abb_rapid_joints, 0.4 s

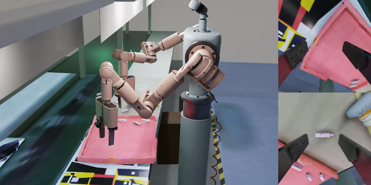R joints -32 82 37 -72 49 106 91, 454 -183 52, 0 0 -100, -69 -72 0, 71. L joints -128 -107 86 -104 26 138 -29, 431 415 120, 3 2 -100, 66 -75 1, 82. Camera 85 1766 860, 13 -93 -34, -99 -14 0
T_ROB_R: MoveAbsJ [-31.6,81.8,36.9,-72.0,49.0,105.8,91.1], vmax, fine, tool0;
T_ROB_R: g_MoveTo 70.9;
T_ROB_L: MoveAbsJ [-128.3,-107.1,86.1,-103.9,26.2,138.3,-28.5], vmax, fine, tool0;
T_ROB_L: g_MoveTo 81.7;

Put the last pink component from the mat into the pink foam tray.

T_ROB_R: MoveAbsJ [-33.5,81.8,35.9,-70.3,47.7,102.7,89.5], vmax, fine, tool0;
T_ROB_R: g_MoveTo 70.6;
T_ROB_L: MoveAbsJ [-128.5,-106.8,85.8,-103.8,26.0,138.3,-28.4], vmax, fine, tool0;
